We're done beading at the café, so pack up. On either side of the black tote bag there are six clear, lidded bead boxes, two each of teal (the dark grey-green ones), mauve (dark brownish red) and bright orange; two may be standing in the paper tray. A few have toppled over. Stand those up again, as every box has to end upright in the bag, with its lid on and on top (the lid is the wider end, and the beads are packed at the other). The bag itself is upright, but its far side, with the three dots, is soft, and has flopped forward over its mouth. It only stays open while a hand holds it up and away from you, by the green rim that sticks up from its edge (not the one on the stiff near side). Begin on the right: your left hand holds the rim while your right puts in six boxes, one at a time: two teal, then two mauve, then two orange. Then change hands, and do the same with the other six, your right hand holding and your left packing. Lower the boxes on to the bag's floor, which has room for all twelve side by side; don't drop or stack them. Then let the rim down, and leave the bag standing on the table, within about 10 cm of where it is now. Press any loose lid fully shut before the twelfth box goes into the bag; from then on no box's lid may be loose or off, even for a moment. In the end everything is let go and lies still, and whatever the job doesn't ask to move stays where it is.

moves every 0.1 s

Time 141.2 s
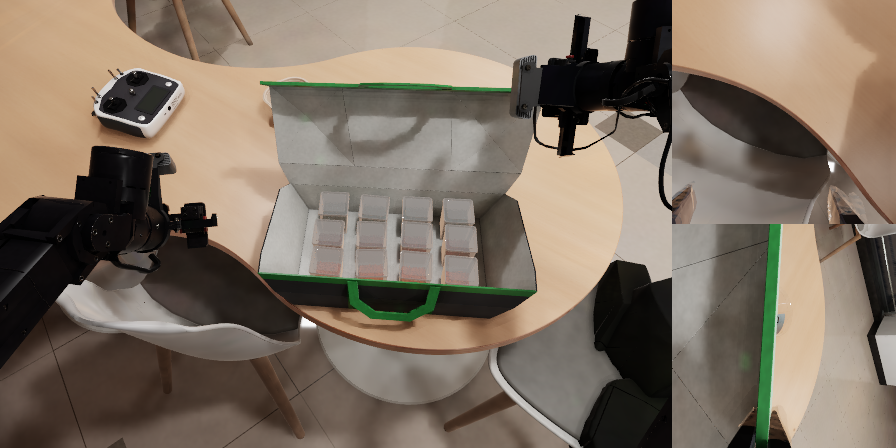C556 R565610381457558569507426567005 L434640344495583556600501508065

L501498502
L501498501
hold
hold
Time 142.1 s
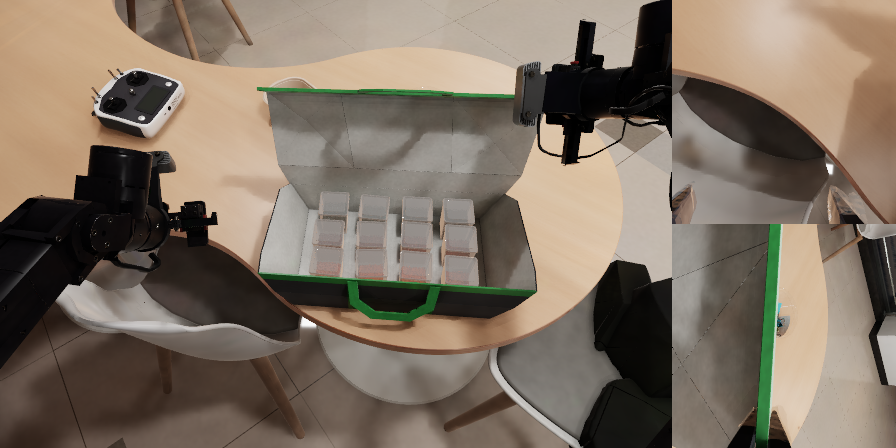C556 R564609374457559568507427568005 L435639344495582557600500507065

R495500452495500501496
R495507451494500501496
R495512452495500501496
R496518454495499500496
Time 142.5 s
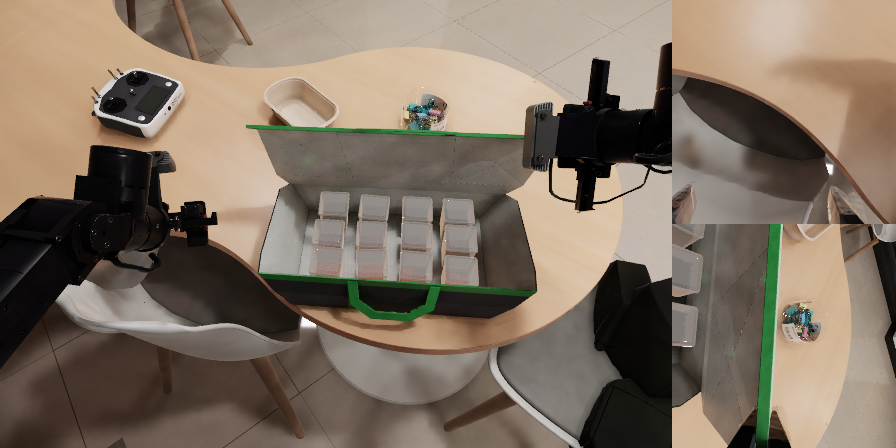C556 R562610354456563564507431572005 L435639344495582557600500507065

R496523457495500500496
R497529462496500500496
R499532467497500500496
R500531476500500499496
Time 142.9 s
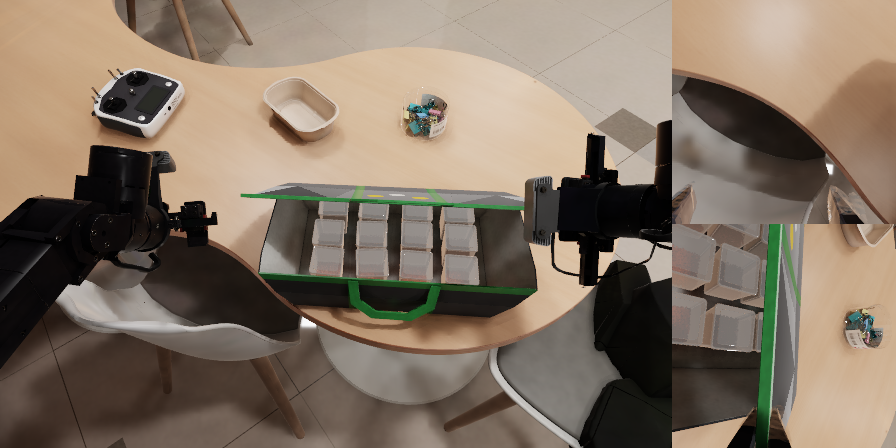C556 R560625334454571554508443582005 L435639344495582557600500507065

R500529483503500499496
R500524493508501498496
R499518496510500499496
R500516498507500500496
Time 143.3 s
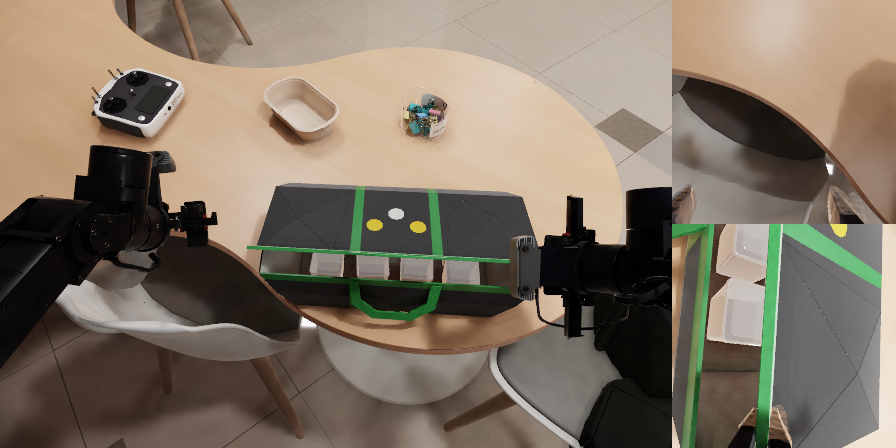C556 R560642326455574551508447584005 L435639344495582557600500507065

R500512500506499500496
R500501504507499500496
R500497505505499500496
R500497505503500499496
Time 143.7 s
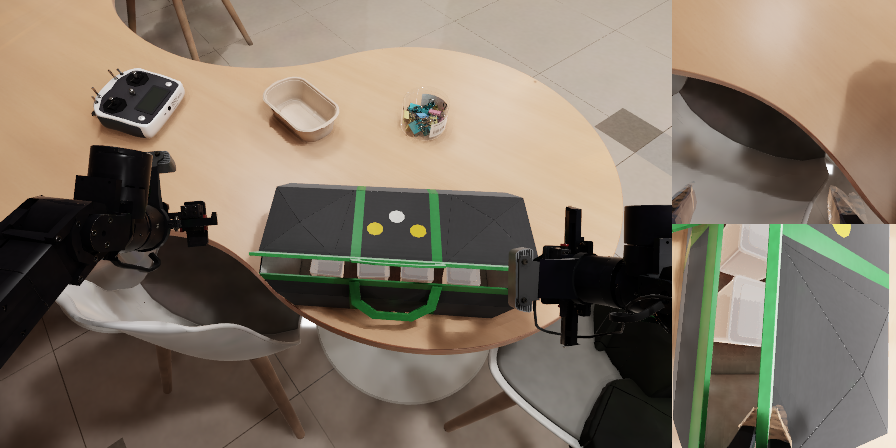C556 R560644326454571553508444582005 L435639344495582557600500507065

R500497504
R501497505503500499530
R502497505503500499530
R500493507504500500522
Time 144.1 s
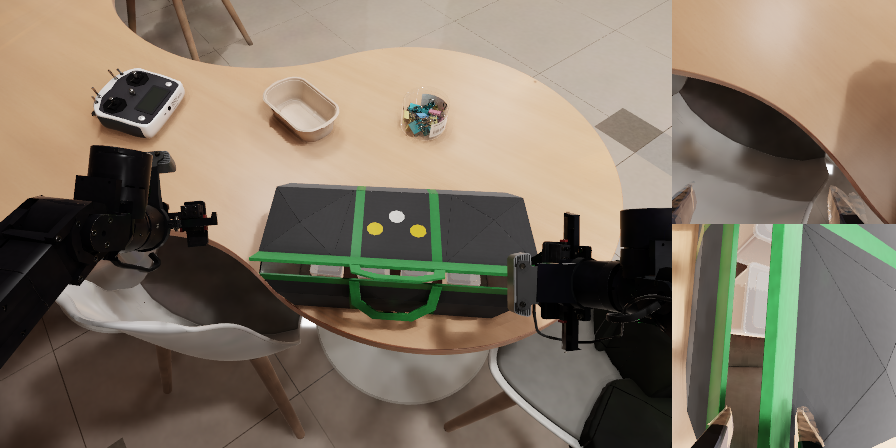C556 R561646325457574551507446584032 L435639344495582557600500507065

R497487508506499501505
R498489507505499502500
R498490506505499502500
R497491505504499502500
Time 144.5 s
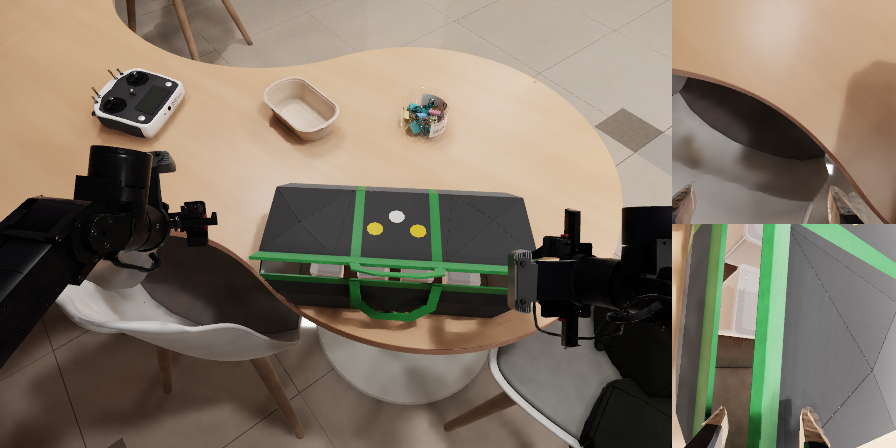C556 R561645326456573553507444582034 L435639344495582557600500507065

R497494503503499501500
R507486493
R517477483
R527470474
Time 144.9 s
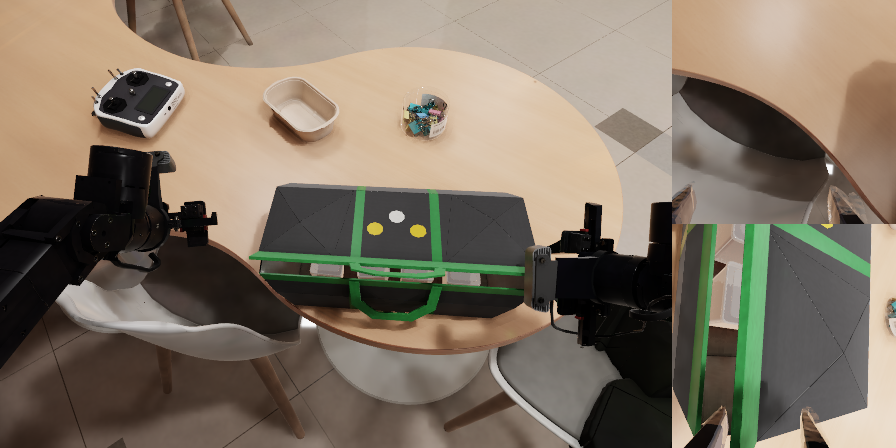C556 R565638324456570556508441580034 L435639344495582557600500507065

R532470469
R528478472498498500500
R519486478498497500500
R508495487498497500500
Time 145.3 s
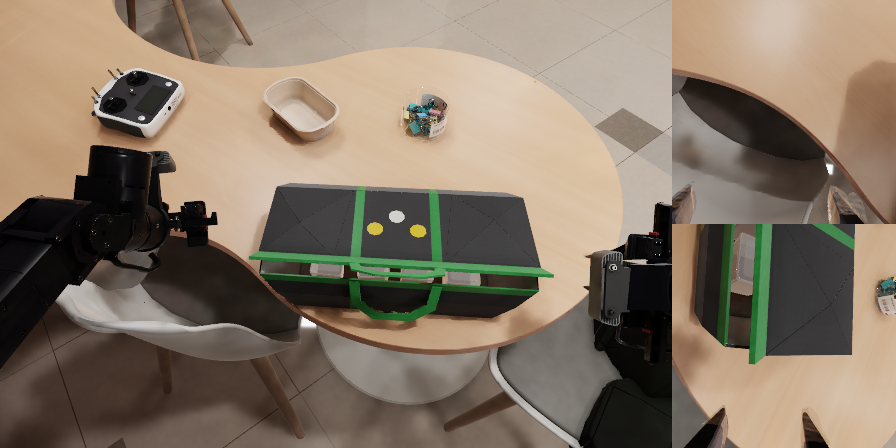C556 R576629316457571556509441580034 L435639344495582557600500507065

R500499493498497501500
R498502497
R498501498
R498501498
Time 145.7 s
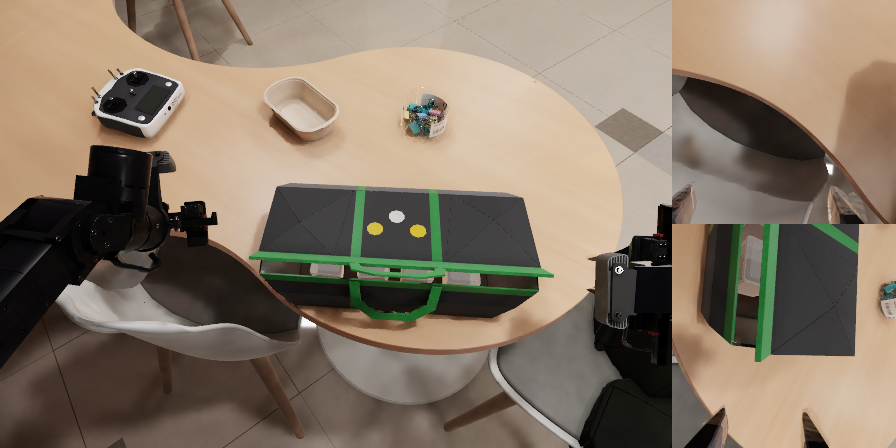C556 R576629315456571555507442581034 L435639344495582557600500507065

R498501498
R499501499
hold
hold
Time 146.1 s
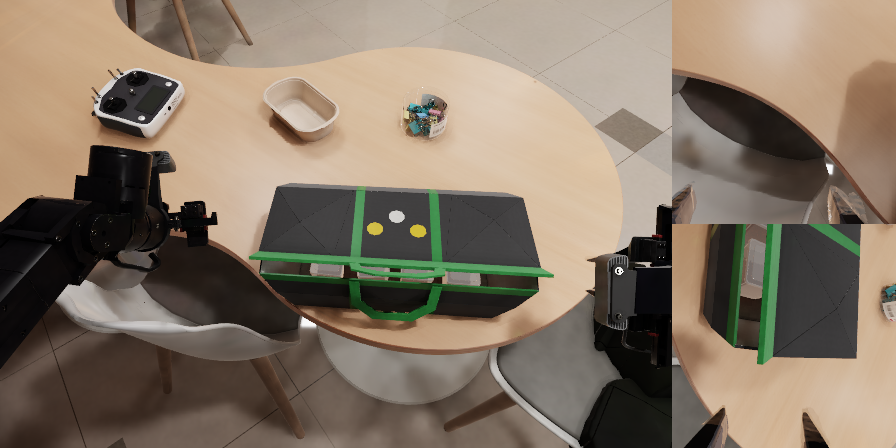C556 R576629315455571554507442581034 L435639344495582557600500507065

hold
hold
hold
hold
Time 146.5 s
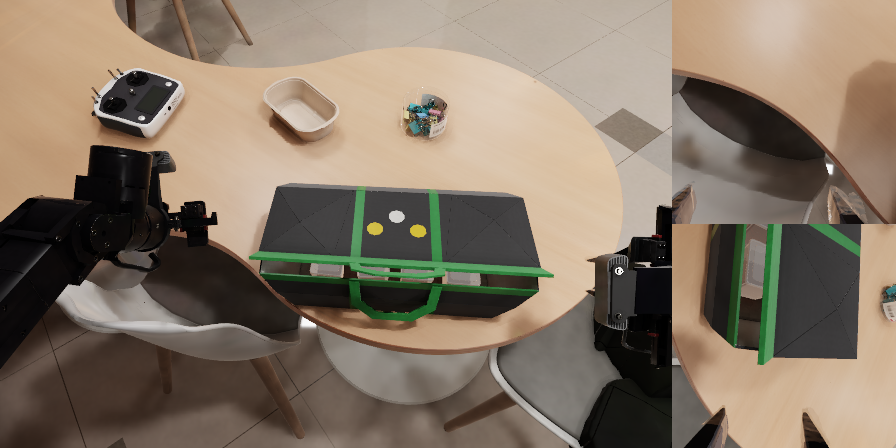C556 R576629315455571554507443582034 L435639344495582557600500507065

hold
hold
hold
hold
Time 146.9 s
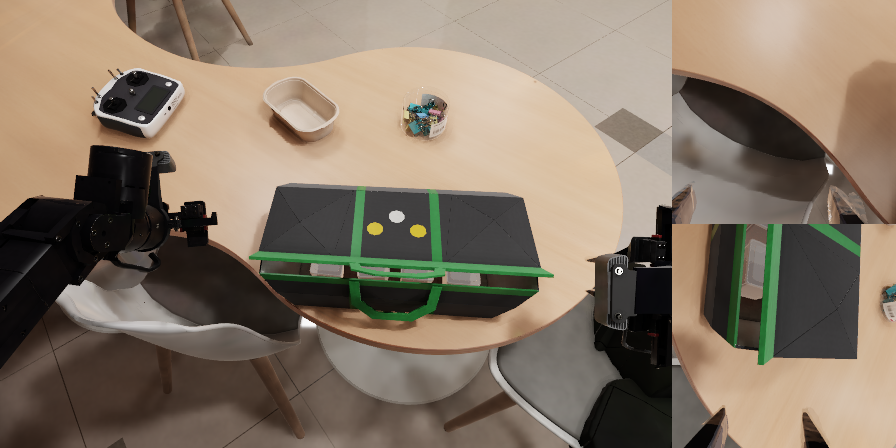C556 R576629315455571554507443582034 L435639344495582557600500507065

hold
hold
hold
hold
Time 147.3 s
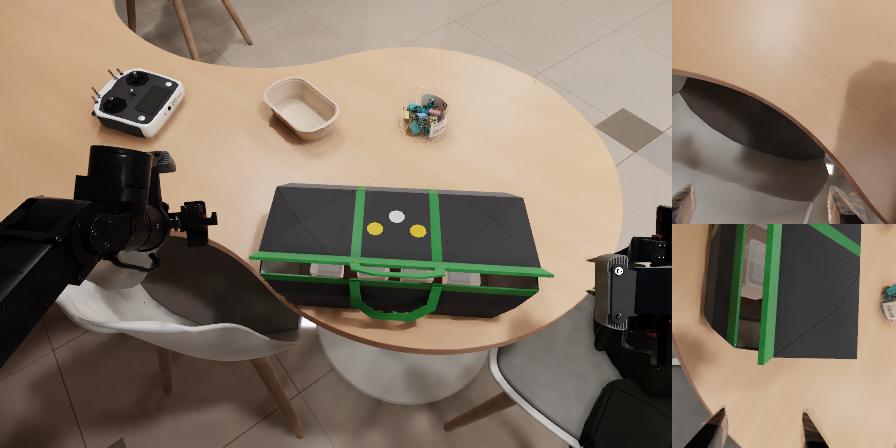C556 R576629315455571554507443582034 L435639344495582557600500507065

done
